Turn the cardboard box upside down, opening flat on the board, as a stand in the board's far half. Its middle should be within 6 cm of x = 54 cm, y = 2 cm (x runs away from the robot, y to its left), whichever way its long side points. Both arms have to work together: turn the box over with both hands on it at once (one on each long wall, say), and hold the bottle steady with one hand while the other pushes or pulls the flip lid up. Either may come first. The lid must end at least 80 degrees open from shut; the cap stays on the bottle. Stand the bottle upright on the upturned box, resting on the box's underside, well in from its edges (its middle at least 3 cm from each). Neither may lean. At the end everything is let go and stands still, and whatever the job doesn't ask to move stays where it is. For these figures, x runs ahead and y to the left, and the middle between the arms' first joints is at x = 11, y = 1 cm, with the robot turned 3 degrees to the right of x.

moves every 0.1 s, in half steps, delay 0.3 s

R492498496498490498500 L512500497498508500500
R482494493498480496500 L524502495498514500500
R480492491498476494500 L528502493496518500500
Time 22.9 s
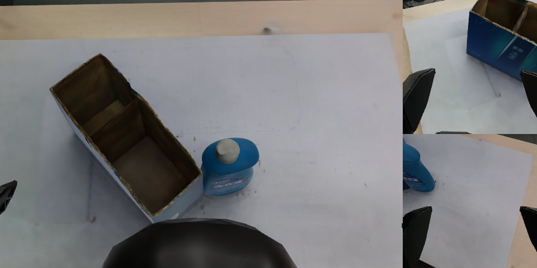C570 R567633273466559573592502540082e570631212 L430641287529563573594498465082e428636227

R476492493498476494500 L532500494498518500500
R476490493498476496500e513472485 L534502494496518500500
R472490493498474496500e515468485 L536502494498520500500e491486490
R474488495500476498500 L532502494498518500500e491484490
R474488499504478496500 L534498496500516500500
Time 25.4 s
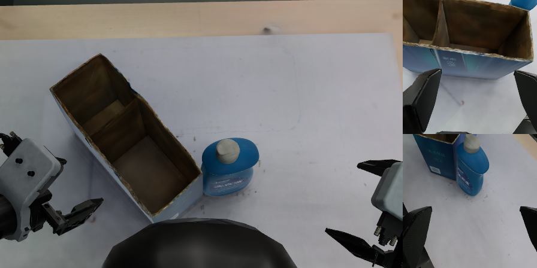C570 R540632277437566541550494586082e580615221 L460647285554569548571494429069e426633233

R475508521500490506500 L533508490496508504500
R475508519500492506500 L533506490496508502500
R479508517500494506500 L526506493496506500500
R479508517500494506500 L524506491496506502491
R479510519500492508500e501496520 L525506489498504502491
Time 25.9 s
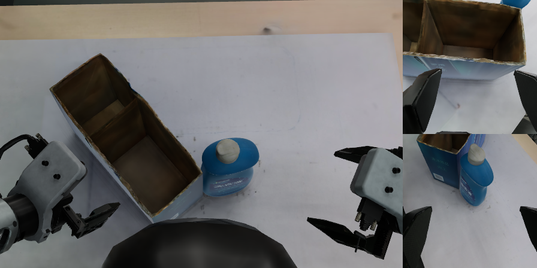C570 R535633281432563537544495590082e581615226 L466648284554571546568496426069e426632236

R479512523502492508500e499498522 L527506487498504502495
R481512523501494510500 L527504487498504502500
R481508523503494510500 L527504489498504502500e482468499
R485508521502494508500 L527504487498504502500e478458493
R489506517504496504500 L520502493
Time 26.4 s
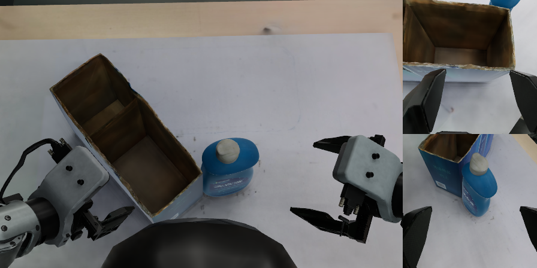C570 R530636285426559533539498592082e581615231 L471650283553572544565497424061e425631238

R491506514502498504500 L522498495500502496495
R489506513502498504500 L516500493500502498495
R489502515504496506500 L514500493e486466495
R489502515504496504500 L514500495500502502500e486462495
R491502514504498504500 L514498497
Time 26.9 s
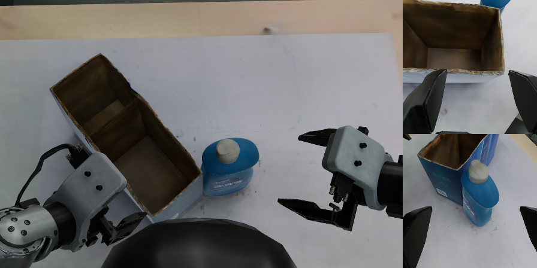C570 R528639288422555530537501593082e580618235 L475651281553574542565497424059e423626238

R491500512 L516496497
R493500512504498504500 L510500493
R493498512506498502500 L508500494
R495498512506498502500 L508498496502502500500
R494496510506498502500 L508498496e496482500
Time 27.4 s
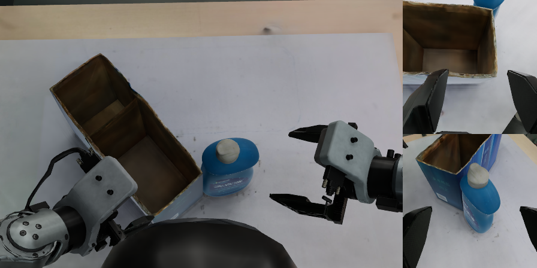C570 R525641290420552528535503594082e579621237 L477651280552575541564498423056e421621238

R493494512504498502500 L508498498e494478500
R493494512504498502500 L508500498
R496496510504498502500 L508500498
R496498510504498504500 L506498498502500502500
R494496510506498502500 L506498498
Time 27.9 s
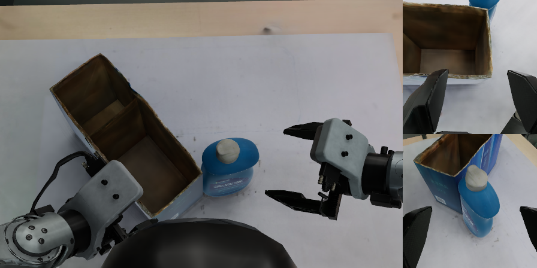C570 R524642292418550528534503594082e578622238 L479651279552575541563498423056e420619238

R493494512506498502500 L508500496
R494494510506498502500 L506500496
R493494512504498502500 L506500496e496482500
R494494510 L506500496e496480498
R498492508 L504498500
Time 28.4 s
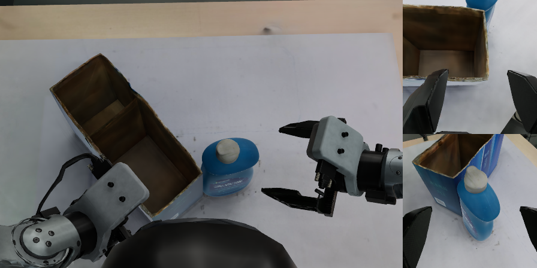C570 R523644293417549527533504594082e577624239 L480652279552575542563499423056e420618239

R498492504 L504498502
R500490506 L500496502
R500490506 L500496502
R500490504 L500496504
R498490504506498502500 L500496504
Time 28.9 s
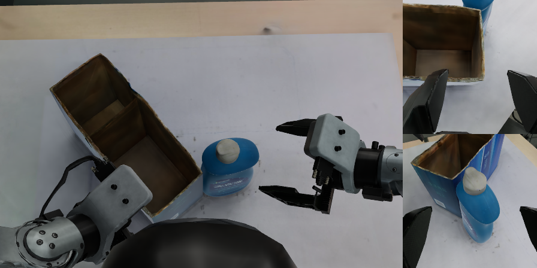C570 R522644293416548526532505594082e576624240 L481652278552575541563498423056e420616239

R498488504506498502500 L500498504
R500488506
R500490506
R500490506 L500496504
R500490506 L500496504
R500490506
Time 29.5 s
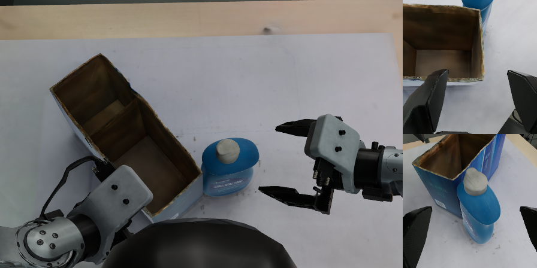C570 R522644293416547526532505595082e576625240 L481652278552575541563498423056e420615239

R500490506
R500490504
R498490504
R498490504
R500490504
R500490504
R500490504
R498490504
R498490504
R498492504
R500494504
R500494502
R500496502
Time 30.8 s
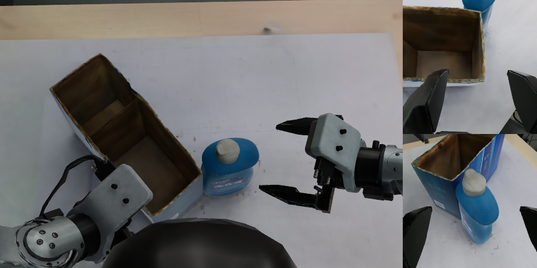C570 R522644293416547526532504595082e576625241 L481652278552575541563499423056e420616240

R500496502
R490500505504498502493 L508508504502498500500
R482506509504494506493 L516514509504496498500
R473510513504492508500 L524524509
R475514513504492508500 L524528507500496496500
R475514511504492506500 L522526505500496498500
R476512509502496504492 L516528507500496500491
R474512509502498500492 L516526509500498500491
R472512509502498500495 L515530511498500502495
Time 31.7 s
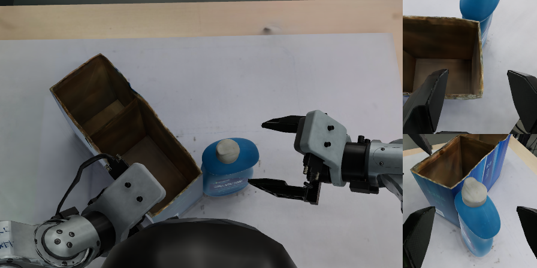C570 R518645295413542524528503596076e574628243 L485653280553572545564500423056e422620243

R472512509 L515528511
R476510509 L514524509
R476508507502500500494 L512524507500500502494
R478508507500500500494 L512520507500500502494
R480506507 L512518507
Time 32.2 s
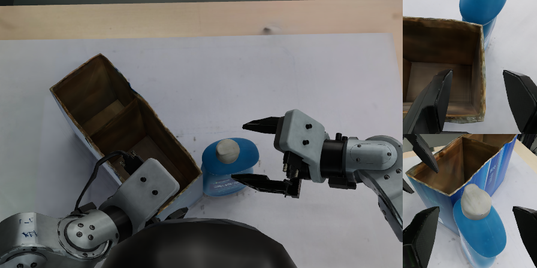C570 R512648297411540522525503597068e570631246 L489659283552572546566500425048e426627246

R482506507 L512516505
R482506505 L512514505
R488502503 L508510502
R494498502502500498460 L506506498500502500460
R496496502502500498460 L506502496500502500460
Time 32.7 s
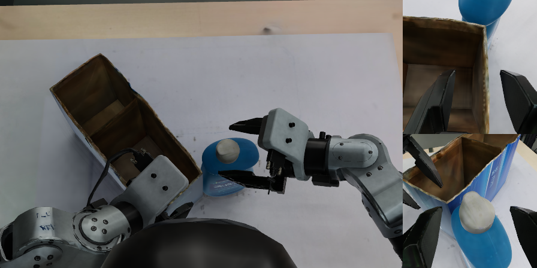C570 R508651298411540522525504597063e568633248 L491663286551572546567500426042e428631248

R496496502502500500460 L506502496500502498472
R496494502504498500468 L506502496500502498492
R496494502504498500468 L504502494
R496494502504498500468 L504500494
R496494502 L504500494
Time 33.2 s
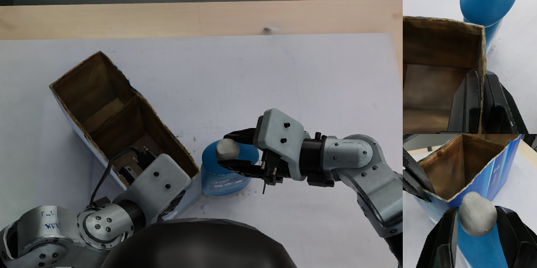C570 R507651298411541522526504596032e567633248 L491663286550572547567501426003e429632248

R498482502 L504492494
R498470502502500500490 L504482494
R502458504502506500490 L506478494
R504450506504510504490 L506476496
R502462506504506504490 L506482496
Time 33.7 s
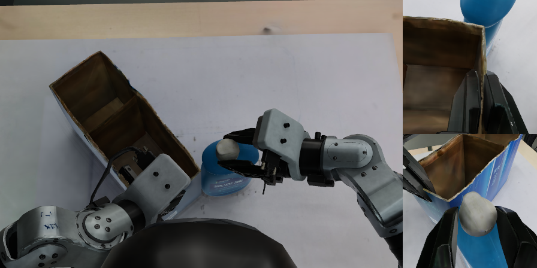C570 R507651298412542522526504597032e567633248 L491663286551572547567501426003e429632248

R500478504 L504488496
R498488502 L504492496
R496486502 L504494500
R496486502 L504494500
R496488502 L504494500
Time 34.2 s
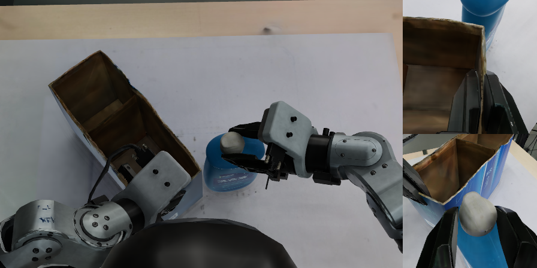C570 R508646299413542526530504595032e569632249 L491660286551573546567500426003e429630250

R498486502 L504494498
R496486502 L504494500
R496486502 L504494500
R496488502 L504494500
R496488502 L504494500
R496488502 L504494500
R496488502 L504494500
R496488502 L504494500
R496488500 L504494500
R498490500 L504496498
R498494500 L504496498
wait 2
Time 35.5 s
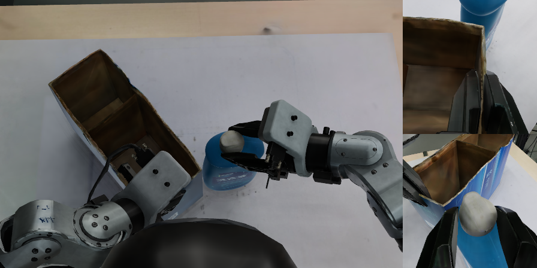C570 R508645299413541526530503595032e569631249 L491660286551573546567500425003e429630250

hold
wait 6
R512496507500512500490
R521494513500522500490 L500498498500502500497
R525494513498524500490 L502498498
R527494515498524500490 L502496498500504500497
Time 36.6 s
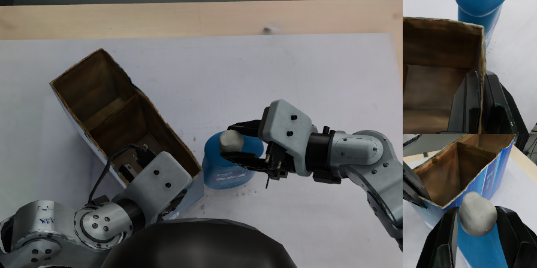C570 R508645299413540527531502595032e569631249 L492660286552572546566500425003e429630250

R529494515498528500490 L502496500500504502497
R533496516498530498490 L502498498498506500497
R522498509500520498490
R521500511500520500490 L498504498
R525502513498524500490 L496502502500500502497
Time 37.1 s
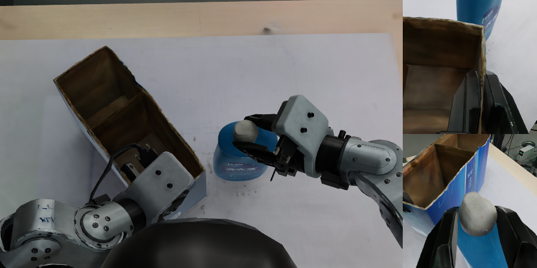C570 R513643302419540543548503588032e570632245 L493658285553572545564501423003e429630251

R531502516498530500490 L498502502500502502498
R531500514498530500490 L500500500500506502497
R531502514498530500490 L500502500500506502497
R531502516498530500490 L500502502502506502497
R533504516498530500490 L500504502502506502498
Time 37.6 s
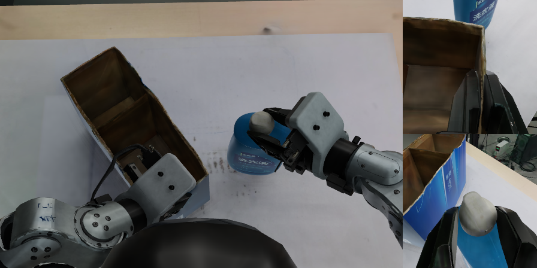C570 R519642305429541557563502577032e570633243 L494658284555572542561499421003e429629252

R533506516498530500490 L502502500500506502498
R533506514498530500490 L502502500500506502497
R533506514498532500490 L504504498500508500497
R533506514498532500490 L504506496498510500498
R533508514498530500490 L504504500500508502497
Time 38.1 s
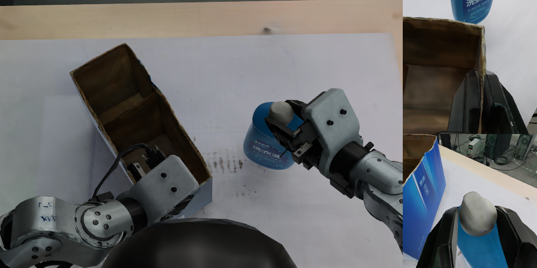C570 R525642309444541572579502561032e569635241 L494658284557572540557500418003e429629252

R533508512498530500490 L504504498500508502498
R533508512498530500490e472522503 L504504498500510500497
R531510512496530500490e470522504 L504504498500510500498
R535508514498530498490 L504502500500510502497
R539508516498532494490 L504504498500512502497
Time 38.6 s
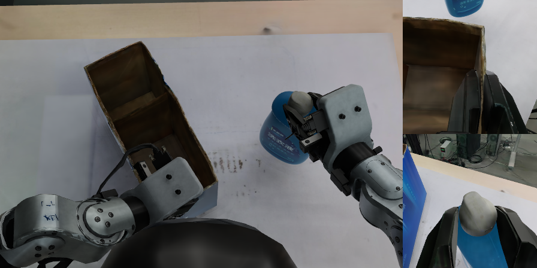C570 R531642312460540582590502543032e566638240 L496658283560572535551500414003e430629253

R535508514498530496490 L504504498498512502497
R533508514498532496490 L504504500500512502497
R535510514498532498490 L506504500500512502497
R535510514498530498490 L506504500500512500497
R535512514496530498490 L506504500500514500498
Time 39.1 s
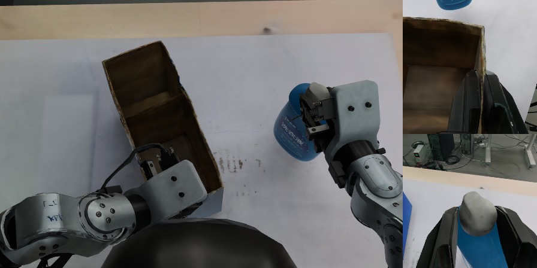C570 R537642315481541589598503520032e559642242 L497658281563572528541500409003e430628254

R535514514496532498490 L506504502500514500497
R533514514496530498490 L506502504500514500498
R533516512496530496490 L506504504500514500497
R531516512498530496490 L506506504500516500498
R529516513498530498490 L504506504502516502497
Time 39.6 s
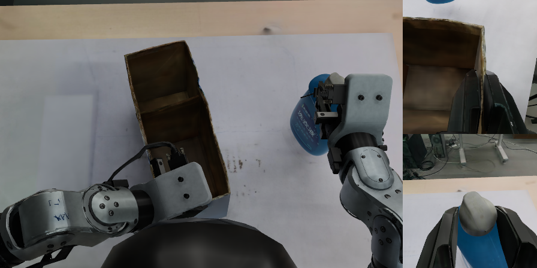C570 R544642319502541591600503497032e554644245 L499658280566572520530500405003e431628256

R518512509498518496490 L502506506502510502497
R510518506498512496490 L502510506502506500497
R508528506498512496490 L502516506500506500498
R508534506498514498490 L504518506502508500498
R506534506498512498490 L502520506500508502498
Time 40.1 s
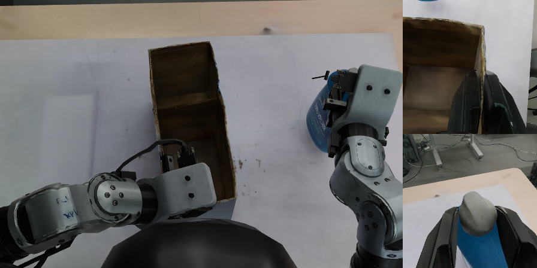C570 R551645322520541589597503477032e549645247 L501659280568572512519499402003e431626258

R502532504498506496490 L502516506
R496532502 L500516504
R492522500 L498512502
R490510499 L498510502
R488508497498496498530 L498506500498500500537
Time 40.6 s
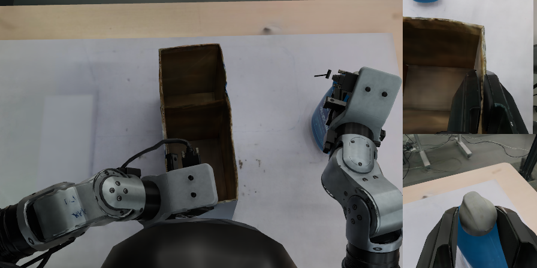C570 R554650323529542586595502467032e548646246 L501662281568572510514500401003e432627258

R488508497498496498530 L498506500498500500537
R490508497498496498525 L498506500500500500527
R490510497498496496507 L496506500500498502508
R490510497 L496506500
R490508497496498496500 L496506500
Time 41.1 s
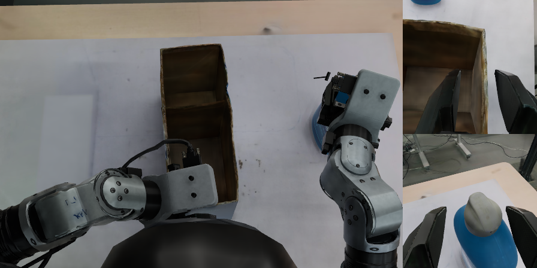C570 R554651323529541587594503467057e548647245 L502663281569572509513501401035e432627258

R490510497496498498500 L498504498
R490510497496496498500 L498504498
R484490467496498498510 L478474495498500500511
R475468439496498496510 L458444492498502500511
R467470440496494498509 L456442494496500500510
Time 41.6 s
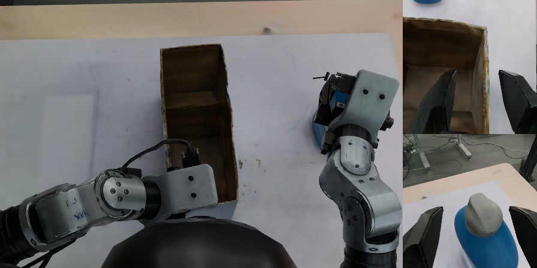C570 R554651323529540587595503467061e548647244 L502663281569572510514501401039e432627257

R462488458496488500505 L470458498496498498505
R464504468494486504500 L478472503494498498500
R461508472494486504500 L476478507494496498500
R461508472494486504500 L474480509494496498500
R463508474494488504500 L478482509494496498500
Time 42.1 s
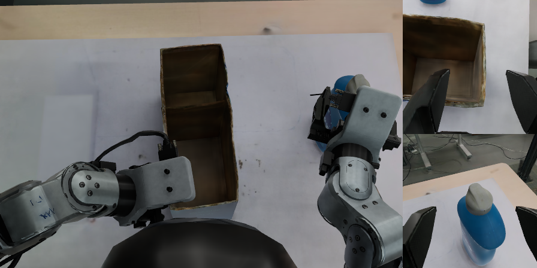C570 R551646315528540587595502469074e546648241 L495655281568572510514500401054e427620255

R461514480494486506500 L477488511492494498500
R459522486492482506500e509500484 L479492515492492498500
R459528488492480506500e515500483 L477496519492492498500
R452528490492480510500 L477498519492492500500
R453530488492482510500 L475498519492492500500
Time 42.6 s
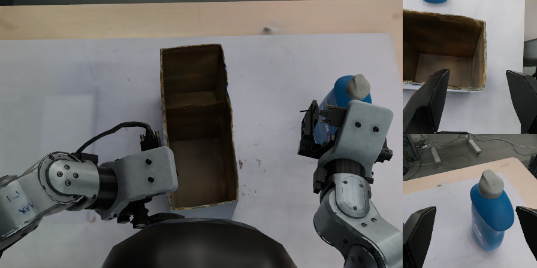C570 R546646310521543588597505475074e544649239 L490651281569572508515497401054e424616252

R456528490492482508500 L475498519494492500500
R456532490490482507492 L475500521494490500495
R458532492490480509492 L473504523492490498495
R458536492490480509495e517498489 L473506523492490498500
R456536492489478511500e516496491 L471508523492490498500
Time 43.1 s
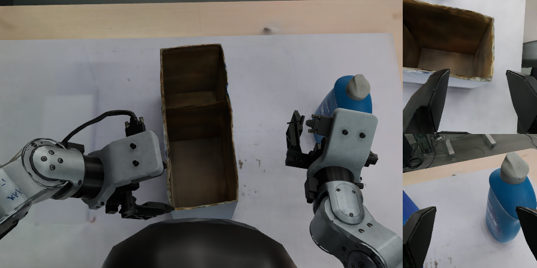C570 R540649309509546588598510484073e546649236 L487650284570571507519491402053e424615251

R454534492489478511500 L471508523492490500500
R456536494487478513488 L471514523490490499491
R462540496487480511488 L471520523488488497491
R466542498487480511493 L475524523488488495495
R466540500489478511500 L475526521488490497500
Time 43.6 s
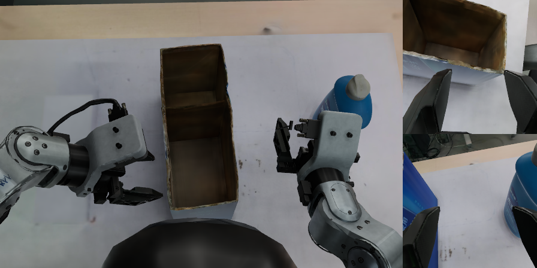C570 R534654309495550586598517496064e548648235 L483651288571570506524485404048e423615251

R472534499490482507500 L479520517490492497500
R474532499490484507484 L479522517492492498488
R474532499490482509484 L481524519492492498488
R474536499490480509492 L481530519490490497494
R474538497490480509500 L479532519490490497500
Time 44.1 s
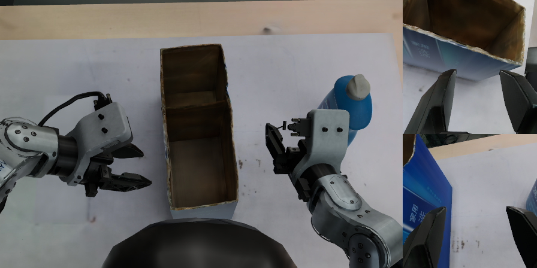C570 R530659310481554582597525506055e551648236 L479655291573568505529477407041e424616251

R474536497490484509500 L481526517492492498500
R478536497490484507484 L481528517490492497488
R478534497490482509484 L483530517490492497488
R480536497490482507491 L483532517490490497493
R478536497490482509500 L483532517492490498500
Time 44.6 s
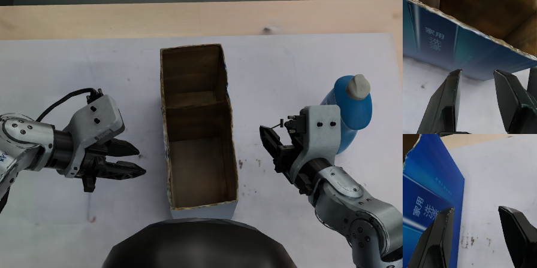C570 R526664311467556576593534515037e553646238 L476660295575566505533470410027e425620253

R480536497490484507500 L483528517492490498500
R480536495490484507485 L485530517492492498491
R480536495490482509485 L485530515492492498491
R482536493490482509492 L485532517492490498495
R482536493490482507500 L485532515492490498500
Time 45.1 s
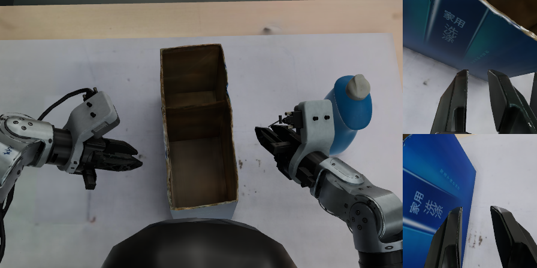C570 R523669313454556569587543523022e555645241 L475666299577564506537463414016e428624254

R482534493490484507500 L485530515492492498500
R484534493490484507495 L485528513492492500500
R487534489490484507495 L487528513492490500500
R487532489490484505500 L489528511492492500500
R489528489490486505500 L492526510494492500500
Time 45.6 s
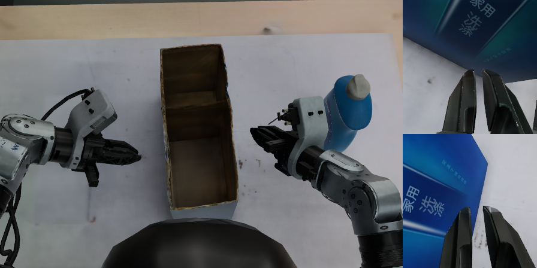C570 R520673314442554561580551530009e556643246 L474672302579561507540458419007e431627257

R489526489490486503500 L490524509494494500500
R491526490492488504500 L490520507494494500500
R491526490492490504500 L490520507494494500500
R493524490492490502496 L492518506496494502492
R493520488494490502500 L496516504496496502492
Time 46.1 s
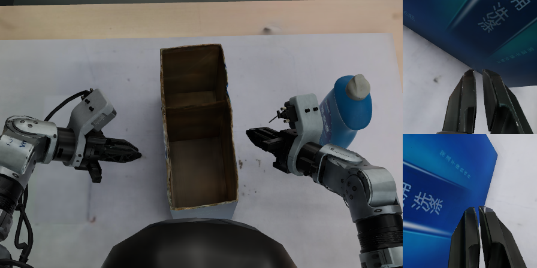C570 R519676314434553553574558535003e555641250 L473677304579560508543453423007e435630259

R493518488494490502500 L498514504496496502500
R495516488494492502500 L498512504
R495516490494492500500 L498512504496496500500
R497516490494492500500 L498510502
R497514490494492498500 L498510502
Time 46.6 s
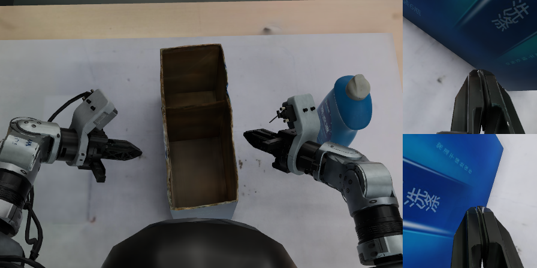C570 R518678314429551548570562536000e555640252 L474680305579560509546451426000e437631261

R497514488494494500500 L496510502498498502500
R495514488494494500500 L498510502
R495516490494494500500 L498510502496496502500
R495514490496492500500 L498510502
R495516490496492500500 L498510502
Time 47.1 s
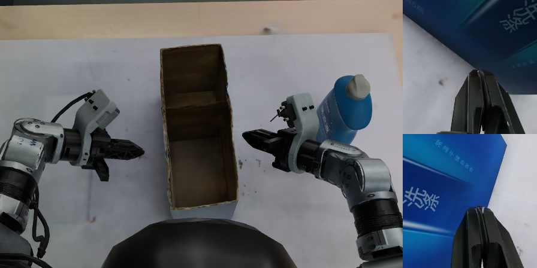C570 R517679314427551545567564537000e554639254 L474682306580560510547450427000e439632262

R493514488494492500500 L498510502496498502500
R493514490494492500500 L496510502
R491514488494492500500 L496510502498498500500
R493514488496494500500 L496508500
R493514488496494498500 L496504500
